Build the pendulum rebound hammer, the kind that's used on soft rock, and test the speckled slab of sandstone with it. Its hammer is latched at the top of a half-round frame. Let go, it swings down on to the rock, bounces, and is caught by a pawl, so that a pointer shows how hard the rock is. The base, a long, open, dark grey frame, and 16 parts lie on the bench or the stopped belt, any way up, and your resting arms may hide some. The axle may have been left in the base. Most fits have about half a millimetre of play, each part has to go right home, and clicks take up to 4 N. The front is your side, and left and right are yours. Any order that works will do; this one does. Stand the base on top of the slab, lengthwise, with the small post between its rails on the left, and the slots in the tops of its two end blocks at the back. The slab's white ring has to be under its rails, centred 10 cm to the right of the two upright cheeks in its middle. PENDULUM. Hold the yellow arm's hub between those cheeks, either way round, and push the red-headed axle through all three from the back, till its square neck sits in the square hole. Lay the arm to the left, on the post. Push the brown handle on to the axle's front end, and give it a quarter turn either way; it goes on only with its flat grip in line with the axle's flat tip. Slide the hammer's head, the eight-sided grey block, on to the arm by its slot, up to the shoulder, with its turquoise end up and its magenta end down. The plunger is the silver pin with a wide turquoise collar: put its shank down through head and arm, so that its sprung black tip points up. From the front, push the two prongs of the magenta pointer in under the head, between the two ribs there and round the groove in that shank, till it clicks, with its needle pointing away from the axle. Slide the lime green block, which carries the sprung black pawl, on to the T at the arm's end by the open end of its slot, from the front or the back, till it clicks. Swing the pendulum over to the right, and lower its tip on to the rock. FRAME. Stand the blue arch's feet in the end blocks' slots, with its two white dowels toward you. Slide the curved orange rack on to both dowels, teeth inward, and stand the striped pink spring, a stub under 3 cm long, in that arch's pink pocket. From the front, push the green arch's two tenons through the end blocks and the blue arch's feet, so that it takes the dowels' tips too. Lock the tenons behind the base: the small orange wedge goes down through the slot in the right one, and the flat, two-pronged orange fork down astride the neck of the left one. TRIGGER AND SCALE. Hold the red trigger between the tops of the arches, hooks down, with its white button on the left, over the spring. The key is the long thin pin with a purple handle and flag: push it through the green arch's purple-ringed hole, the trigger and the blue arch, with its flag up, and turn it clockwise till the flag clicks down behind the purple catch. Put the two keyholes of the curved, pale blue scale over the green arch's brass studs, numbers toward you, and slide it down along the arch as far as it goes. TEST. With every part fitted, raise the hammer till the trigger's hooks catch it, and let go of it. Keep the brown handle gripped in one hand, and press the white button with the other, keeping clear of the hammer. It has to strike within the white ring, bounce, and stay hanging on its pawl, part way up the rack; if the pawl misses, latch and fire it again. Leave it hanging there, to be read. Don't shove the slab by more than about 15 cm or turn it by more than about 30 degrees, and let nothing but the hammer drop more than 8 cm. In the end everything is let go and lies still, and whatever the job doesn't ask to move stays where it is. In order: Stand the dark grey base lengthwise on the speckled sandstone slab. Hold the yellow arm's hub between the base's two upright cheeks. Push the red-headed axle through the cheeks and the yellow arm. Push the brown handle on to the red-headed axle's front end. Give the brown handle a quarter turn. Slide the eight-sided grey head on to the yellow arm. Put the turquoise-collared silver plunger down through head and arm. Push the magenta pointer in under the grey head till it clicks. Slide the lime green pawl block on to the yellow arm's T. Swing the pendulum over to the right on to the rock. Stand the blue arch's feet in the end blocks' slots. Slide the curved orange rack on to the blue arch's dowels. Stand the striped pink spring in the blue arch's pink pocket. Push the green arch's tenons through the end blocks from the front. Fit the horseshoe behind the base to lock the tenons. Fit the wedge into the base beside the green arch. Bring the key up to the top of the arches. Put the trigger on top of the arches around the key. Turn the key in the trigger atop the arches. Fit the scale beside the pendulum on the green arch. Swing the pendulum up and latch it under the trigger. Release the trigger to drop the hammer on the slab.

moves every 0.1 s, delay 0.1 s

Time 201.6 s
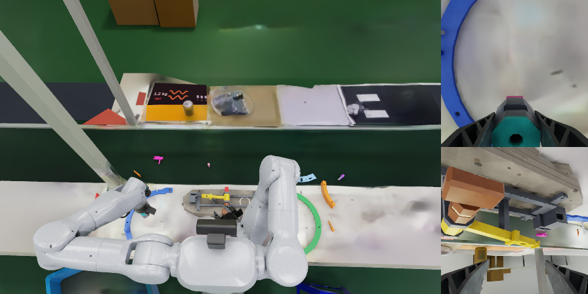C557 R490791356450551570416492446045e547699356 L404799353492600500591508459032e374694298

R500503497505497502500e527526499 L514498504499508501490
R505504499505500503500 L514498506499508500490e507487521
R504504499503500502500 L509498504500505500490e509480520
R503504499502499501500e525518495 L507498505500506502490
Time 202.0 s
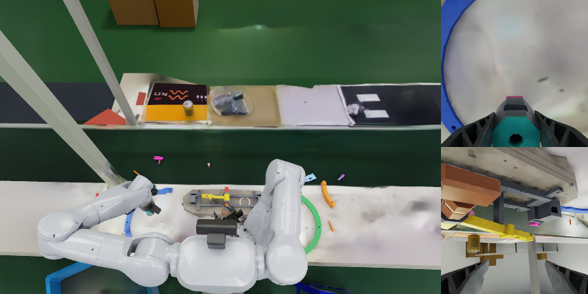C557 R490792356446544571418493443045e554707355 L409799355491600500587508450032e376689305

R500501499505498502500e532521492 L510497505499507501490
R504502500505499503500 L514497506499508500490e515478526
R503504499505499503500 L514497506500508501490e520473528
R503503499505498502500e526521488 L511497506499509502490
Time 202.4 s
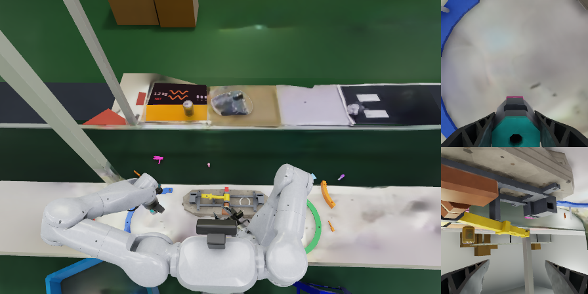C557 R489791355441536572421494439045e562714352 L414798357490600500581508442032e381683312

R502504498503499501500e530518487 L508498504499506501490
R505503501503501502500 L508498506500505501490e517483518
R502501500505499503500 L511497506500506501490e523478522
R502502499505498503500e523518485 L511496506499508502490
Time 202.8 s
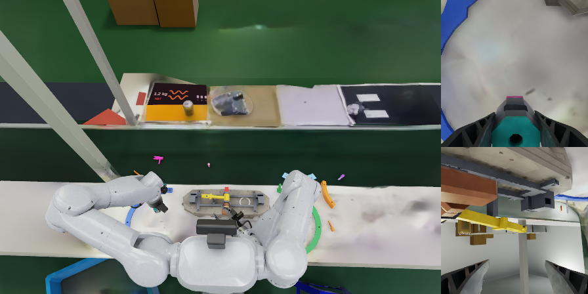C557 R489791354437529573423496436045e570720348 L418797358490599500576508435032e387677320

R502504498505498502500e528520481 L513497506499508501490
R505504500505500503500 L514497508500508501490e522486518
R503503500503500502500 L509498506500505500490e521485515
R502503500502499501500e517511485 L507497505500506501490
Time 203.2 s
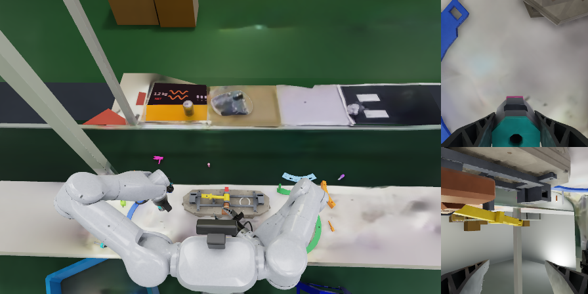C557 R489792354434522572426497433045e577726343 L423796360489599499569507428032e394672327

R500501500503499501500e521512482 L510497506500507501490
R505502502504501501500 L515497507500508501490
R502502500504500502500 L514497507499508501490e522491514
R501502499503499502500 L514497508499508501490e524489514
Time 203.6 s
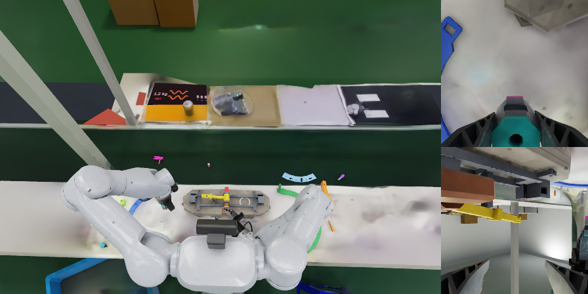C557 R489791353432516572427499432045e582729338 L428796361488599499561507421032e400669331

R501502499e512508486 L508497507500505501490
Re514507485 L510498506500505500490
R504502502 L512498507500507500490
R502501501 L515497508500508501490e520493510
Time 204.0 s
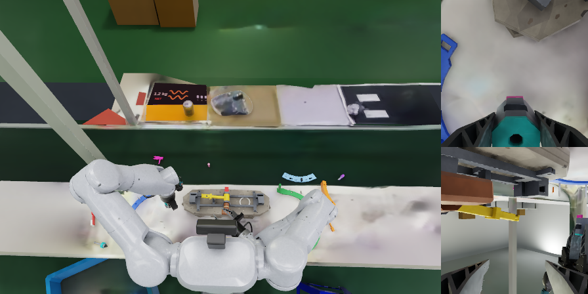C557 R489792353432514572428499431045e584731335 L432795363487599499554507416032e406667335

L515497507499508501490e522492510
L515496507499509501490
Re507504492 L509497506500505500490
Re507504491 L510498506500505500490
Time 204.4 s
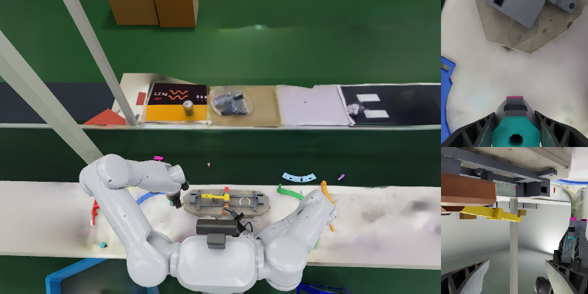C557 R489792353431514571428499430045e585732335 L437794365486599499546506411032e413665339

R502501501 L512499507500507500490
L515499507500508500490e520497508
L515499507499508501490e521496508
L514499507499508501490
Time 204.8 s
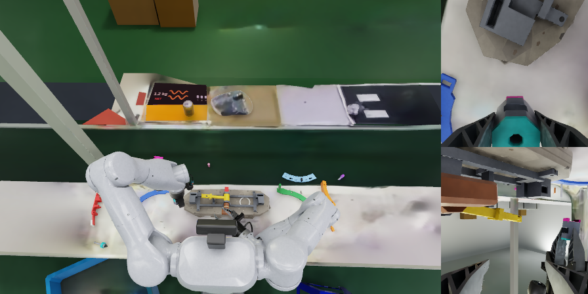C557 R489792353432515572427499431045e586732333 L441794367485599499536505407032e418665341

L515501508500508500490
L515502507500508500490
Re504502495 L515503507499508501490
Re504502495 L516503507499508501490
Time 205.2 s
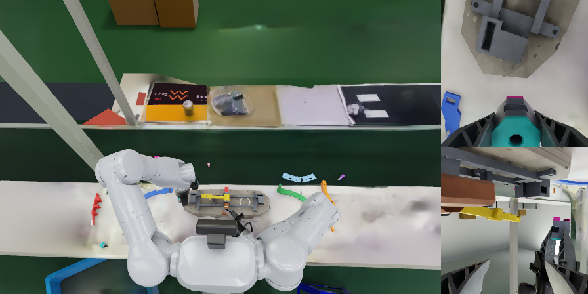C557 R489792353431514571428499431045e587733333 L447795369484599499526504403032e423666344

L515503507499508500490
L510501504500505500490
L509501505500504500490
L511502505499505500490
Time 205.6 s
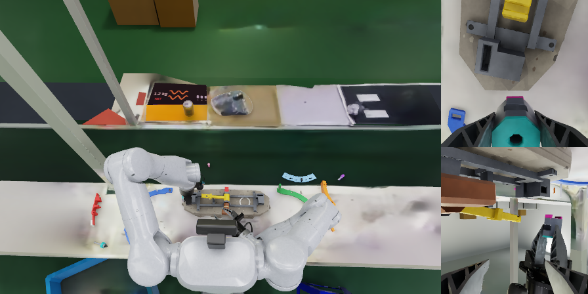C557 R489792353432514572427499431045e587733332 L450796370483599499518502402032e428667346

L512503505499506500490
L511503505500506500490
L510502504500505500490
L510502504500504500490
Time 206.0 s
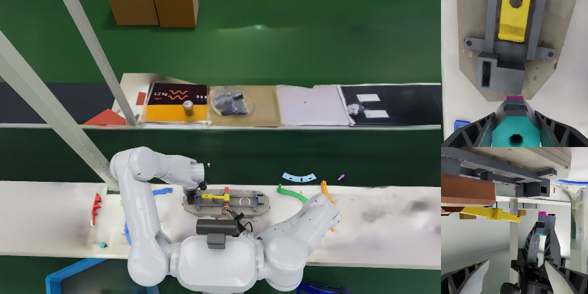C557 R489792353432514572428499431045e587733332 L454797372483599500510501401032e431668348

L509502504500504500490
L508501503499504500490
L506500503
L506500503500502500490
